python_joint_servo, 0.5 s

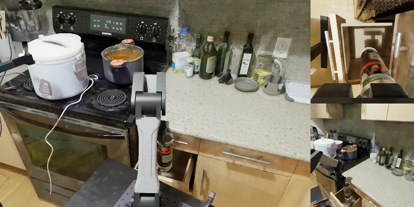R joints 27 126 84 -43 1 -72, 381 146 437, 9 2 -100, 98 16 9, 3. Camera -316 -201 1189, 71 40 -58, 49 -87 0
arm.servo_j([0.477, 2.196, 1.463, -0.745, 0.024, -1.258])
arm.gripper.move(0.003)

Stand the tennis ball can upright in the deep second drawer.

arm.servo_j([0.467, 2.424, 1.391, -0.528, 0.011, -1.275])
arm.gripper.move(0.000)
